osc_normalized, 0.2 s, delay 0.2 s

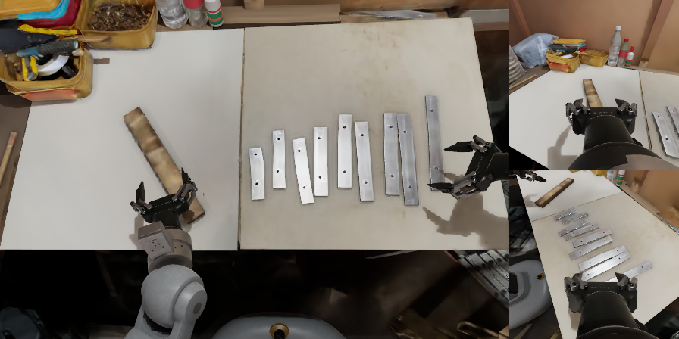R 533 -334 104, 25 45 -86, 88 -48 1, 86. L 514 256 103, 82 29 -49, 33 -94 0, 90. Camera 303 5 862, 28 6 -96, 2 -100 -6

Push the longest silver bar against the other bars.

[0.084, -0.090, -0.050, -0.137, 0.053, 0.163, -0.59, 0.086, 0.034, -0.076, -0.016, 0.039, 0.105, -0.71]
